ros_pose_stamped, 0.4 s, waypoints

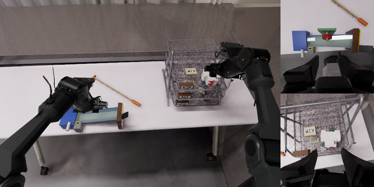R 458 -359 262, 52 -6 -85, -12 -99 0, 59. L 347 179 187, 24 3 -97, -5 -100 -4, 47. Camera 7 -2 773, 57 -4 -82, -4 -100 1
right_pose: {position: {x: 0.4579, y: -0.3587, z: 0.2621}, orientation: {x: 0.960, y: -0.060, z: 0.273, w: 0.017}}
right_gripper: {position: 0.0591}
left_pose: {position: {x: 0.3468, y: 0.1793, z: 0.1869}, orientation: {x: -0.992, y: 0.030, z: -0.119, w: 0.018}}
left_gripper: {position: 0.0470}

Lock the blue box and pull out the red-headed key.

right_pose: {position: {x: 0.4582, y: -0.3586, z: 0.2620}, orientation: {x: 0.960, y: -0.060, z: 0.273, w: 0.017}}
right_gripper: {position: 0.0599}
left_pose: {position: {x: 0.3435, y: 0.1809, z: 0.1829}, orientation: {x: -0.993, y: 0.029, z: -0.110, w: 0.027}}
left_gripper: {position: 0.0479}
